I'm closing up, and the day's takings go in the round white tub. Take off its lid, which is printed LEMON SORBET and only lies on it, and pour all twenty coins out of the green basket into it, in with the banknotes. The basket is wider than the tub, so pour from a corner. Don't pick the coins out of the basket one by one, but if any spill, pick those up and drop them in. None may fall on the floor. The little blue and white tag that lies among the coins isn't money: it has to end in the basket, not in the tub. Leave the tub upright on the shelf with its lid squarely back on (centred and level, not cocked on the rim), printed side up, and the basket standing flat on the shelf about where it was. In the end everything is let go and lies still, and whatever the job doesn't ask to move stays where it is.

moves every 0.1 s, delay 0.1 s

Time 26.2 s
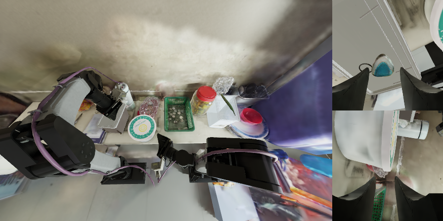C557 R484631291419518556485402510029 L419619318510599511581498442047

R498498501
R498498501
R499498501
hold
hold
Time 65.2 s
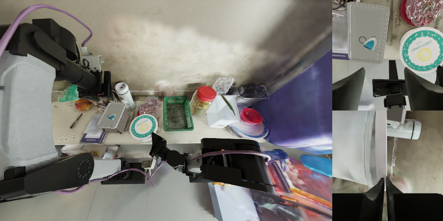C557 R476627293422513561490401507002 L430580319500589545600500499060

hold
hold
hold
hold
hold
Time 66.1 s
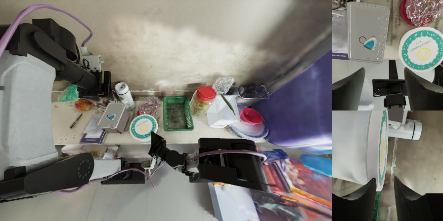C557 R475628293422513561489401507026 L430580319500589545600500499060

R500498499
R500498499
R503498498
R506498496
R510499493
R514499491
R518495488
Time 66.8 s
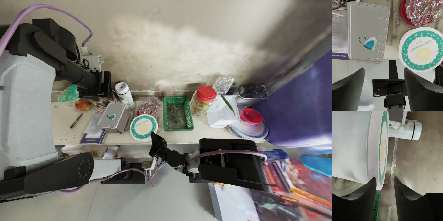C557 R476628292421513560489401507026 L430580319500589545600500499060

R521490488
R524480488
R525474489500503501500
R524461490500504504500
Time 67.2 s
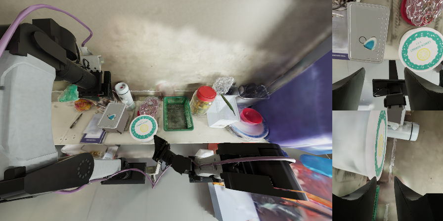C557 R481624287420514558487401506026 L430580319500589545600500499060

R523457492500504504500
R516468497500504505500
R507475501500504507500
R501488502499504504500
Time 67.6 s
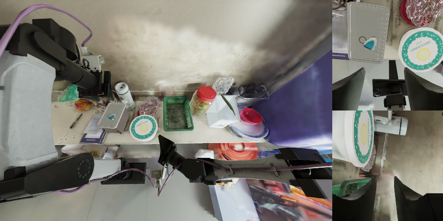C557 R487613283420512559489401506026 L430580319500589545600500499060

R501498501
R500496501
R500496501
R500496501
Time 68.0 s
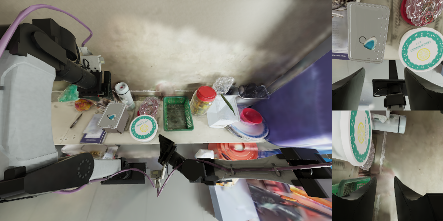C557 R487613284421512560490401506026 L430580319500589545600500499060

hold
hold
hold
hold
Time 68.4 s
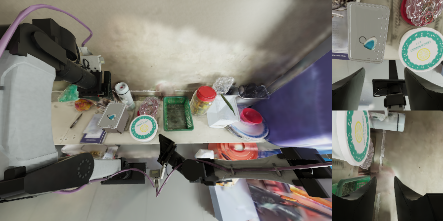C557 R487612284422512561491401507026 L430580319500589545600500499060

L496511500496507501500
L491523499493514502500
L487531500490519502500
L486533502490522502500
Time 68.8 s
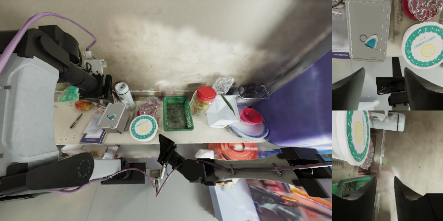C557 R487612284422512561491401507026 L429584318502592540600502492060

L486533505490524502500
L486534505490525502500
L486534505490525502500
L486534504490525501500
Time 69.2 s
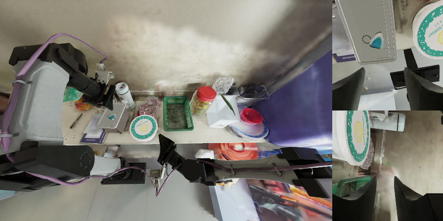C557 R487612284422512561491401507026 L424595317506596527595502470060

L486535504491525501500
L485535504491524501500
L490524504494517501500
L493523504497511500500
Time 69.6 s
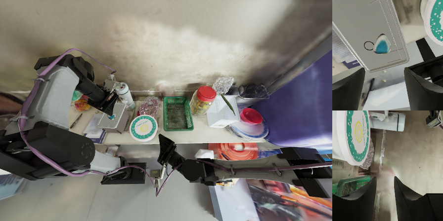C557 R487612284422512561491401507026 L420605317509599514586499449060

L495522504499506500500
L496523501498503500500
L497518501
L497515501
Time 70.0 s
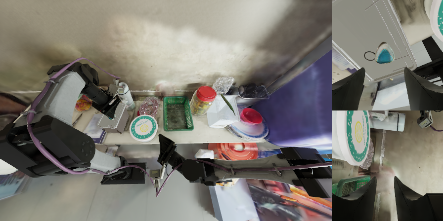C557 R487612284422512561491401507026 L419612318510599511582498442060

L497513501
L498511501
L498510501
L498507501
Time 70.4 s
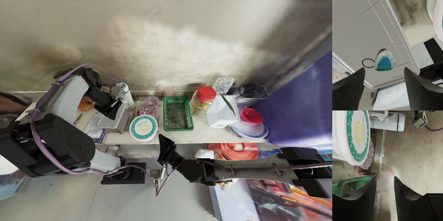C557 R487612284422512561491401507026 L419616318510599510581498442060

L498507501
L498507501
L498505501
L498502501
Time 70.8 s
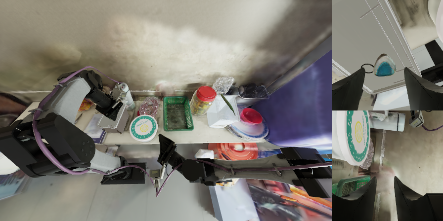C557 R487612284422512561491401507026 L419619318510599510581498442060

L498501501
L498501501
L498501501
L498501501
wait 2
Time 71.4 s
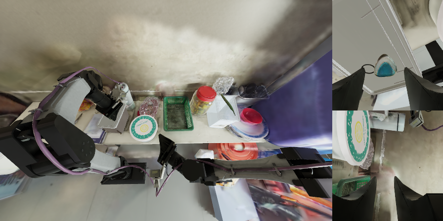C557 R487612284422512561491401507026 L419619318509599510581498442060

hold
hold
hold
L500501500500501500461
L500501500500501500461
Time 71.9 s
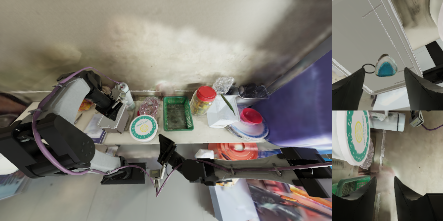C557 R487612284422512561491401507026 L418619318510599511582498442052

L500501500500501500478
L499501500500501500488
L499501500500501500488
L500501500500500500488
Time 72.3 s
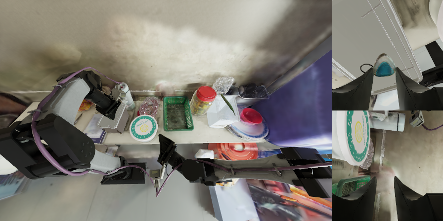C557 R487612284422512561491401507026 L418619318510599511581498442034

L500493500
L500486500
L499475501
L499465504
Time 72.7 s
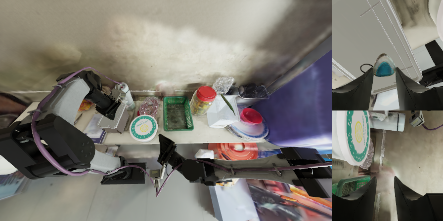C557 R487612284422512561491401507026 L419618317510599509581497442034

L498471509503500501490
L498482508
L499491505
L500492504
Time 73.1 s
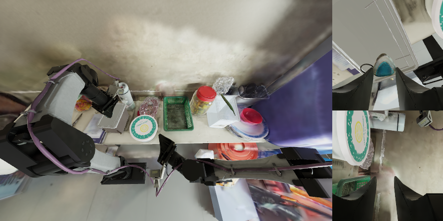C557 R487612284422512561491401507026 L418612318510599510581497442034

L500491504
L500491504
L500493504
L500496502
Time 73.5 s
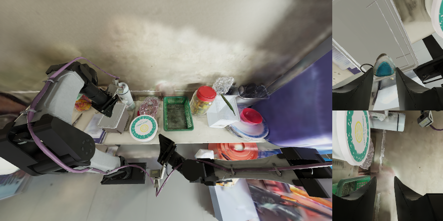C557 R487612284422512561491401507026 L418611318510599510581498442034

hold
hold
hold
hold
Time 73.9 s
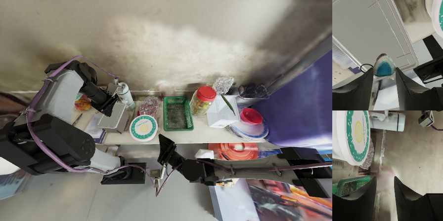C557 R487612284422512561491401507026 L418610319510599511581498442034

R510496504496505503500 L515500502
R519492509491510506500 L529500504
R527485513486516512500 L540500505
R530480516484520517500 L544500504
R532481517483521518500 L543501503501496500490
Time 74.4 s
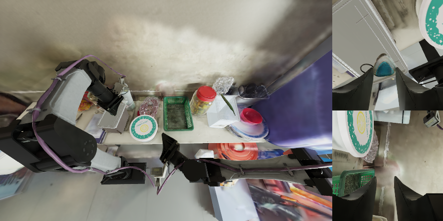C557 R492611285427517566491402515026 L427610320510599509580497440034

R534484517483522517500 L542502503501495500490
R534484518483523518500 L542504501501494500490
R534483519483523519500 L542505501500493501490
R535484519483524519500 L541508500500491501490
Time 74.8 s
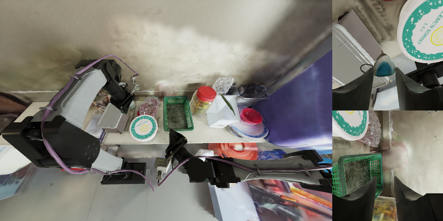C557 R501606289438521575505405531026 L441610323510599511580498440034

R534484517483523519500 L541511501499490501490
R533483516484523520500 L540514501499489500490
R532483516484523520500 L540517501498489500490
R532484515484523520500 L539517501498488501490
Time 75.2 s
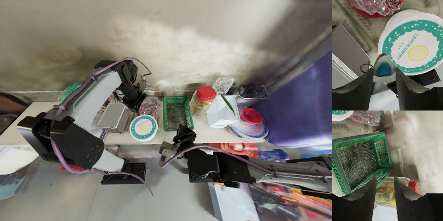C557 R512602294452529583523413543026 L456612324510599513583499444034

R530485514485522520500 L539517501497488501490
R527487513485520520500 L539516503498488501490
R526490512484519518500 L540513506500488501490
R524491512484518517500 L542510508502488500490
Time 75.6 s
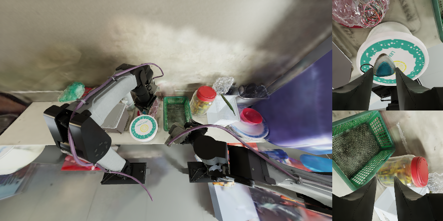C557 R524597299468536588545424547026 L469617324508599509587498451034

R522492511484517517500 L542509509503488500490
R521492510484517516500 L541510508502489500490
R520492510484516515500 L541510508502489501490
R520492510485516515500 L542510508502489501490
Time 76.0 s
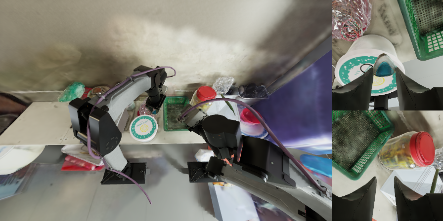C557 R534593303482547586564439546026 L483620325507599510591498459034

R520493510485515515500 L542510509502489500490
R519493510485515515500 L541511509502489500490
R518492511485514515500 L541512508502489500490
R518492511486514515500 L539516507502490501490
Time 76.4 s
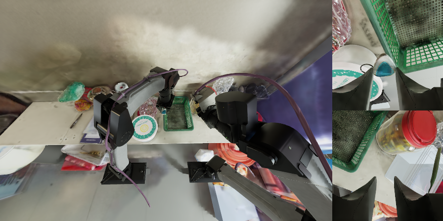C557 R544590306494559580580455540026 L496624328506599511594498467034

R519492511486514515500 L538519505501491501490
R519491510486514515500 L532526505501492501490
R519491511487514515500 L529531505502493501490
R519491512487514515500 L523536504502495501490
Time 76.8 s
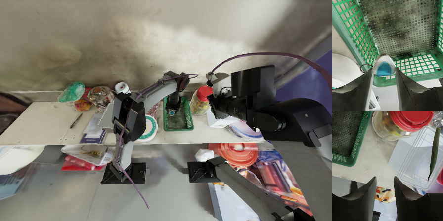C557 R553586309500572569591472529026 L508631329505599512596499473034

R520490512487515514500 L519538503502497501490
R519490512489514513500 L513539500
R517492511491513512500 L507541496498498503490
R514492508493511510500 L503539493497499504490
